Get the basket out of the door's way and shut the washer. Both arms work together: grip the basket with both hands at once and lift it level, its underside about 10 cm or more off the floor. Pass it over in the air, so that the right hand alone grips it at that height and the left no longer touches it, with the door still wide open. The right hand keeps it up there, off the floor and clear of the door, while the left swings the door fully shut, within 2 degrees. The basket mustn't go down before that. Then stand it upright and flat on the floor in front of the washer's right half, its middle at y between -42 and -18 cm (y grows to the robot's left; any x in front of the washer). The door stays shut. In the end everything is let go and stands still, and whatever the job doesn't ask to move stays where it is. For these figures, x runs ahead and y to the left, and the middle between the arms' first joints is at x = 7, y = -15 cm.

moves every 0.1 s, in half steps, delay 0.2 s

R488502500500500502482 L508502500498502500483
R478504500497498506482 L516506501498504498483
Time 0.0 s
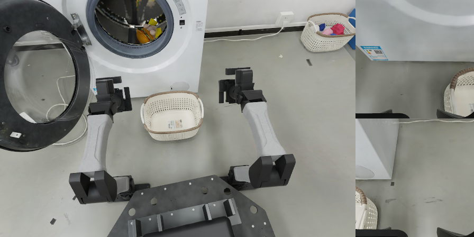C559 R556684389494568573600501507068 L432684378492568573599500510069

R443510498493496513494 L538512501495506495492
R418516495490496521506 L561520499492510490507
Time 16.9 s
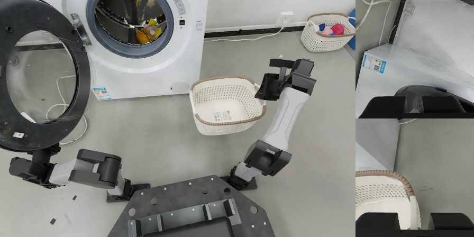C559 R581667378475571566596524510008 L381669343485498599472404494000

L653500510508518587500
L655500519510526589500
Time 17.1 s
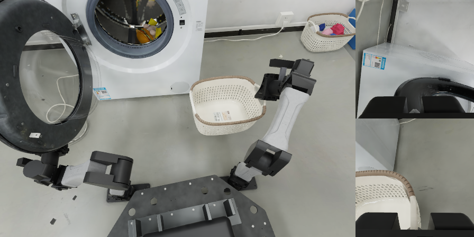C559 R581667378475571566596525510008 L389668342485495599485401493000

L655502531512542576500
L654502535511552559500
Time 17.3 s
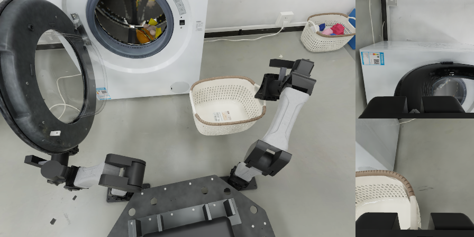C559 R581667378475571566596525510008 L404668344495490599511401490000

L655504541511566537500
L657506544508572520500
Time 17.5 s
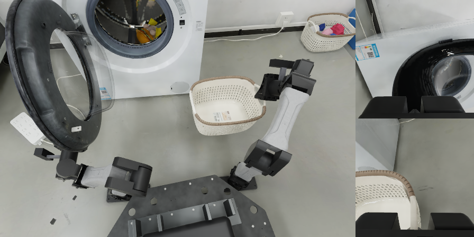C559 R581667378475571566596525510008 L412668347506488599521403487000

L647506554509570506500
L633508562507564495500
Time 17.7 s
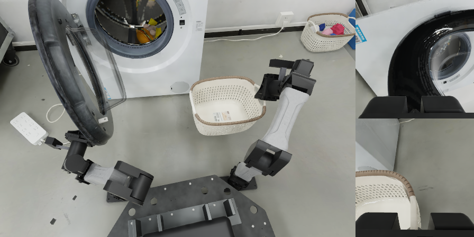C559 R581667378475571566596525510008 L426667351527486595523405480000

L613510582505550487500
L595508599501536484500
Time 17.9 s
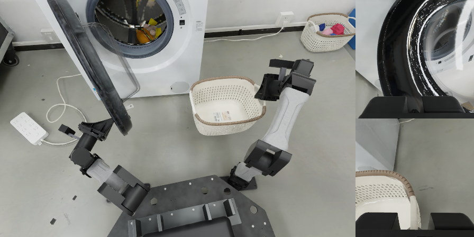C559 R581667378475571566596525510008 L439667354548484586518405473000

L582502617499516486500
L576502628496504487500
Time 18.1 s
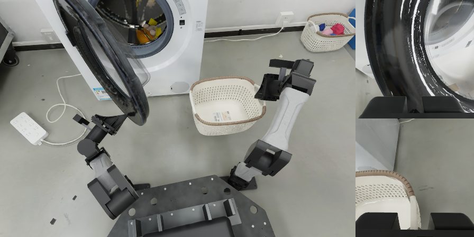C559 R581667378475571566596525510008 L451668362562481576507405471000

L565504640496488491500
L557506653493476493500
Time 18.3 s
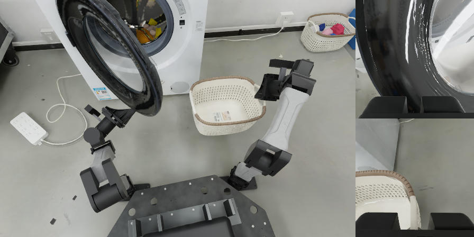C559 R581667378475571566596525510008 L457668367565480573503404471000

L543508659493466495500
L533510661493458497500
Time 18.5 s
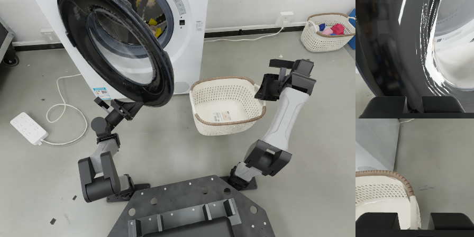C559 R581667378475571566596525510008 L464667377565479573501404472000

L518514656490454498500
L508516650490450498500
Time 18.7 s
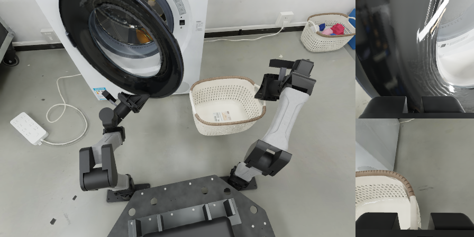C559 R581667378475571566596525510008 L469667387562479576501404472000

L496518640490450500500
L490522630490452500500
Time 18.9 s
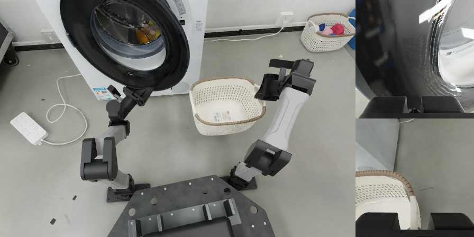C559 R581667378475571566596525510008 L472666396556479580502404473000

L484524617490454500500
L482528607490456500500
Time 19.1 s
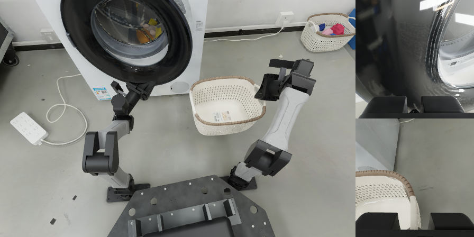C559 R581667378475571566596525510008 L473666404549479585504404474000

L479530590489462502500
L481532580487466502500
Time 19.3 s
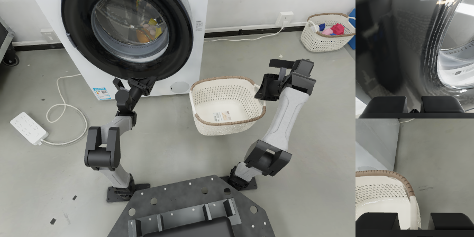C559 R581667378475571566596525510008 L473665411542479588505403475000

L482534564487472502500
L484536552487476504500
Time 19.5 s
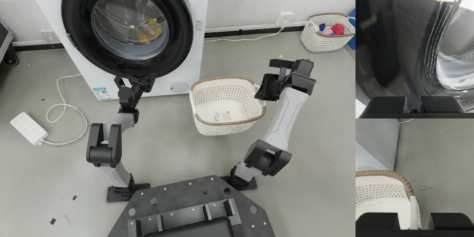C559 R581667378475571566596525510008 L473665415536479591506403475000

L489538539489482504500
L494540531489488504500
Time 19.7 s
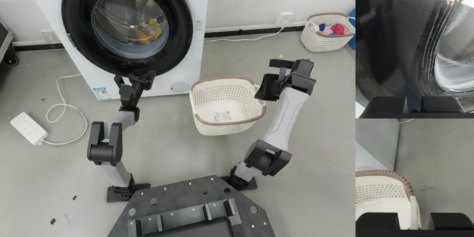C559 R581667378475571566596525510008 L471664418531479593506403476000

L497542528489490504500
L497542528489492504500
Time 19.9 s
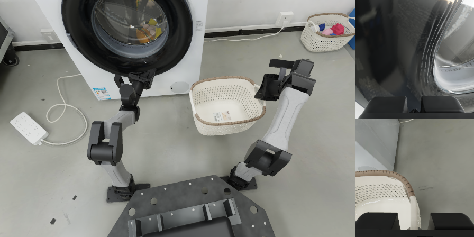C559 R581667378475571566596525510008 L471664419530479593507403476000

L497542526489492504500
L497542526489492504500
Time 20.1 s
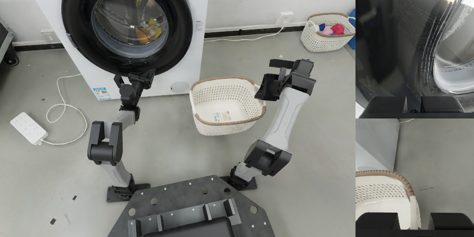C559 R581667378475571566596525510008 L471664419530479593507403476000

L497542526489492504500
L497542526489492504500
L497542526489492504500
L497542526489492504500
L497542526489492504500
L498542522489492506500
L500500500500500500500
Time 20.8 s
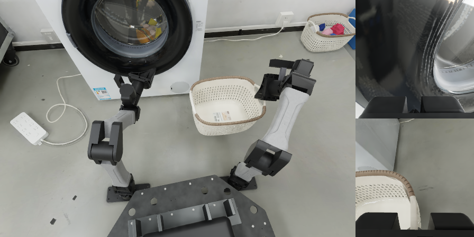C559 R581667378475571566596525510008 L471664420530479593507403476000

L500500500
L498500500
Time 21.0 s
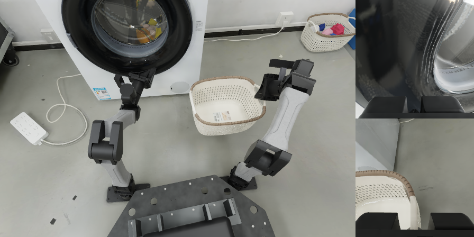C559 R581667378475571566596525510008 L471664420530479593507403475000

L498500498
L499502494
L500502492
L500502490
L500502488
L500502488
R500512500 L498502479
R500522500 L497502471
R502552500 L493502442
R502570500 L487492418
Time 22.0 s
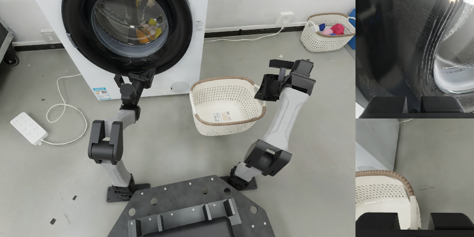C559 R581671377474572564596527509008 L471666419530481593507403478000

R503590505507500495492 L482478391506500499540
R506596511509498494492 L478468380508502500540
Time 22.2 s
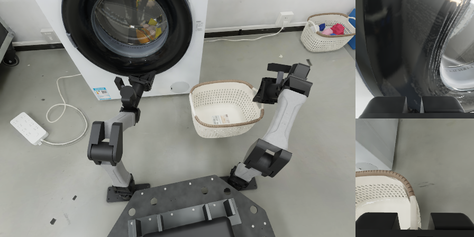C559 R580677376473573562596528509008 L471668415530483594507402480000

R511590518514500492492 L479474382508502500537
R516580523516500491492 L481484393506502499515
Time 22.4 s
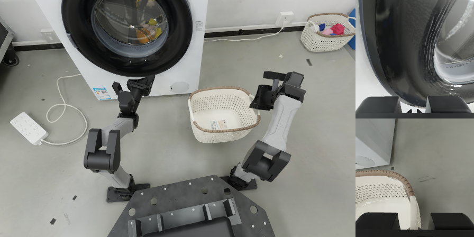C559 R579690374472575560595529508008 L468665404528480594507403477037

R516562525516500489492 L490498421
R515548527518498489492 L495508442498506500500
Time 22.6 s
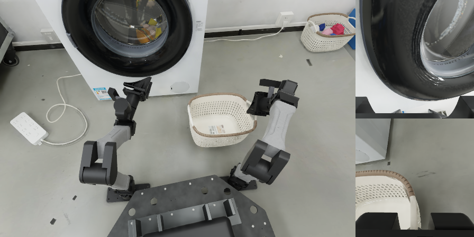C559 R579697374472575560595530508008 L466663398527478594508404475045

R514534525516498489492 L500512465496506501500
R512526521516498491492 L502516476494506501500
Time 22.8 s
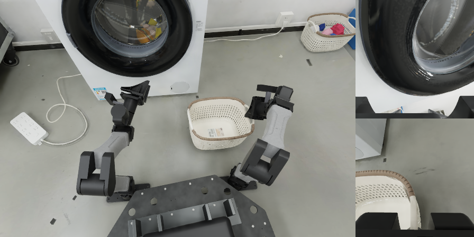C559 R580704375473574561595529508008 L465662393527476593508404473045

R511516518512500492492 L505516483494506501500
R510520510507500493492 L505516485494506499500
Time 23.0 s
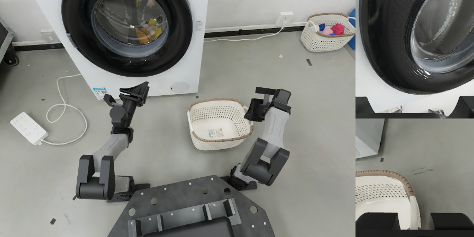C559 R580705376473573563596527509008 L465662393527476593508404473045

R509518506501500494537 L505514483496506499500
R508518501499500496537 L505514483496506499500
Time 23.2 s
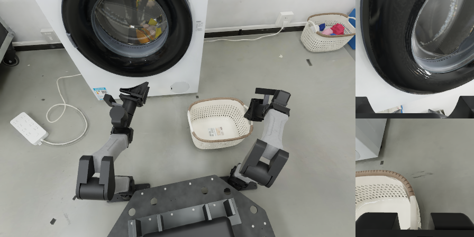C559 R580705377474571566596527510008 L465662393527477593508404474045

R508516500497500495532 L505514483496506499500
R510514500497500493510 L505512483496506499500
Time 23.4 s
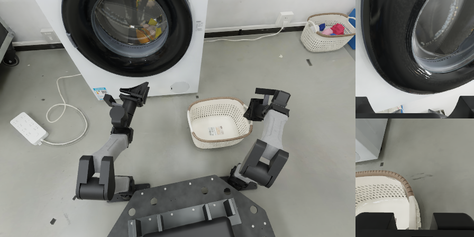C559 R580705377473570566596527510034 L465662393527477594508404474045

R510514500499498494500 L505510485496506499500
R510514500499498494500 L505510485496506499500
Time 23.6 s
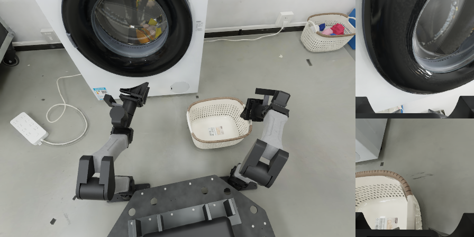C559 R580706377473570566596528509045 L465663393527477594508404474045

R510514500499498494500 L505510483496506499500
R510512502500498492500 L505510483496506499500
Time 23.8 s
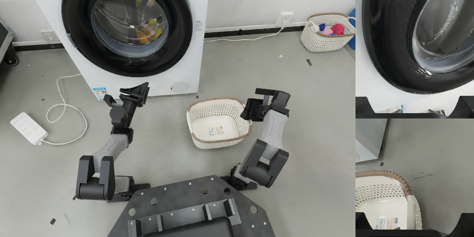C559 R580706377473570566596528509045 L465663393527477594508404474045

R512498502500498492500 L505510483496506499500
R516486503500498492500 L505508483498506500500
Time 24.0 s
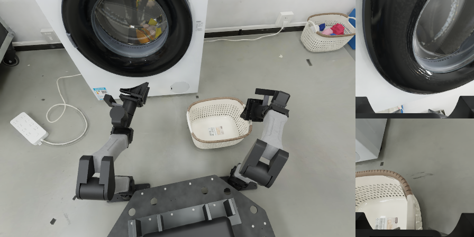C559 R580706377473570566596528509045 L465663392527477594508404475045

R526450503500498492500 L505508483498506500500
R534412504500498492500 L505506487498506500500
R542386506500498492500 L502506488
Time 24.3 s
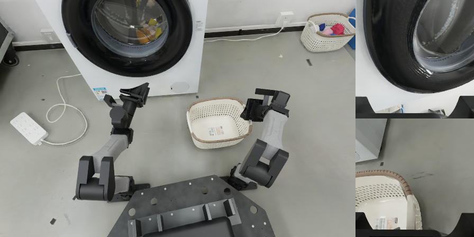C559 R580705377473570566596528509045 L465663392528478593508404475045

R539388499495496495500 L502506490
R525430486488494500500 L502506490
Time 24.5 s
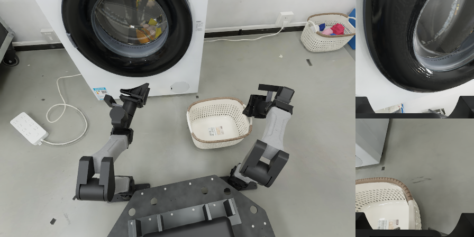C559 R585690380477567570597524509045 L465663392528478593508404475045

R512464478486494501500 L502506490
R503498474483494503500 L502506490
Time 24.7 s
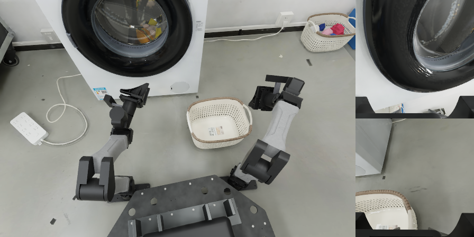C559 R587682381477567571597523509045 L465663392528478593508404475045

R502510480486494501500 L502506490
R507510487490494498500 L502506490
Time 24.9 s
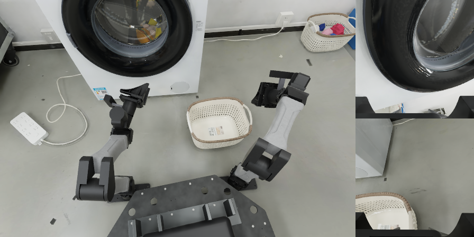C559 R586681380476568569596526508045 L465663392528478593508404475045

R509506494493494497500 L502506490
R511504496495494495500 L501504492
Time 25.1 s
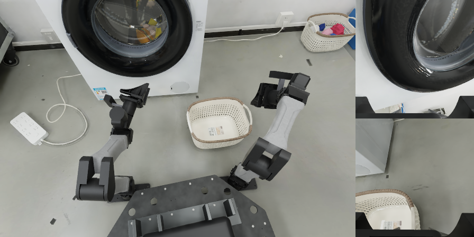C559 R586682379475569567596527508045 L465664391529478593508404475045

R513502498495494495500 L503500494
R513502498497494493500
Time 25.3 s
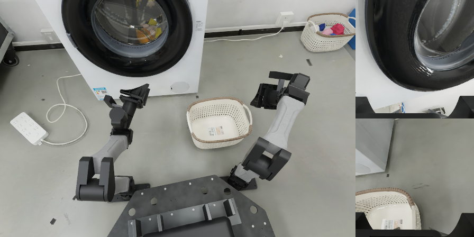C559 R586682379474570567596527508045 L465664391529478593507403475045

R514502499497496493500
R513502498497496493500
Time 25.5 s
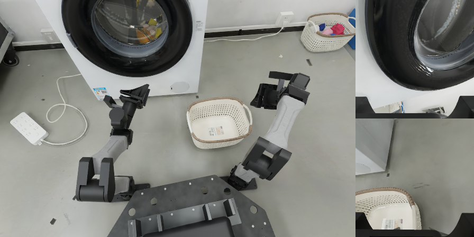C559 R585682379474570567596527508045 L466664391529478593507403475045

R513502498497496493500
R513502498497496493500
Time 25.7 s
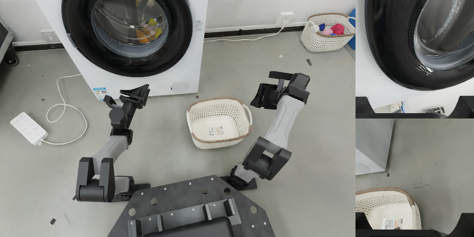C559 R585682378474570567596527509045 L466664391530478593507403475045

R513502498497496493500
R513502498497496493500
R513504498497496493500
R513504498
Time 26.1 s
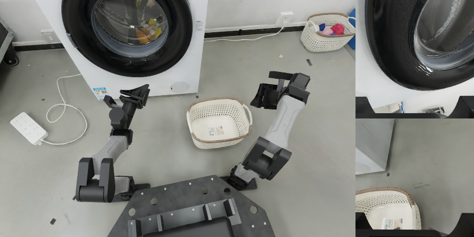C559 R586682379474570566596526510045 L466664391530478593507403475045

R509504498
R506502499
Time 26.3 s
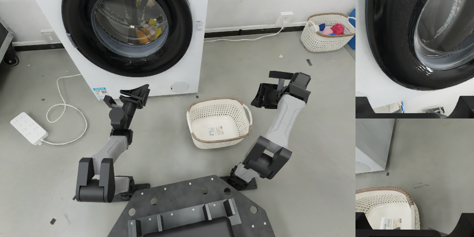C559 R586682379474571566596526510045 L466664391530478593507403475045

R506502499
R506502499
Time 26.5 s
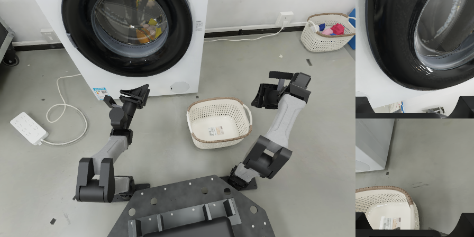C559 R586682378474571566596526511045 L466664391530478593507403475045

R506502499
R506502499
R506502499
R506502499
R506502499
R506502499
R504502499
R504502499
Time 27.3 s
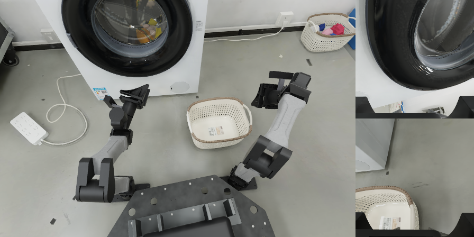C559 R587682378474571566596525511045 L466664391530478593507403475045

hold
hold
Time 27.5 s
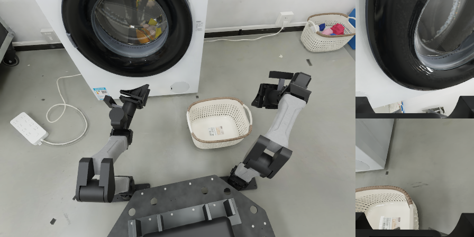C559 R587682378474571565596525511045 L466664391530478593507403475045

hold
hold
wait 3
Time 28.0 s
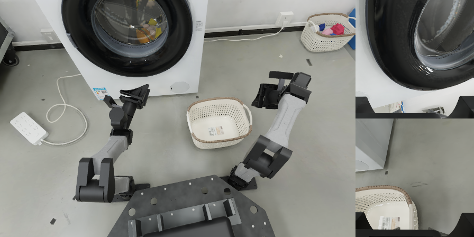C559 R587682378475571565596525510045 L466664391530478593507403475045

hold
hold
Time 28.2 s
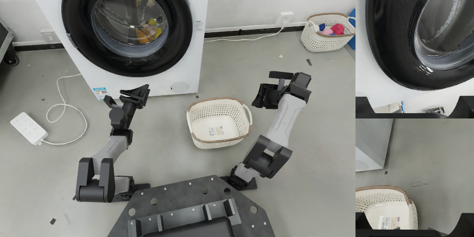C559 R587682378475571565596525510045 L466664391530478593507403475045

hold
hold
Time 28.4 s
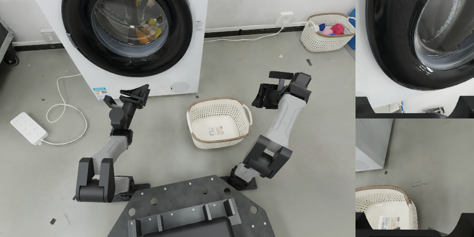C559 R587682378475571565596525510045 L466664391530478593507403475045

hold
hold
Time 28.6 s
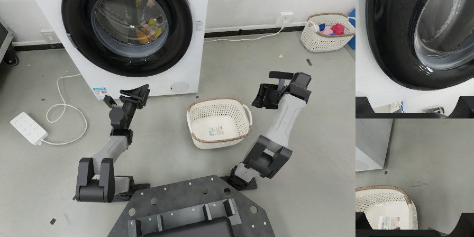C559 R587682378475571565596525510045 L466664391530478593507403475045

done
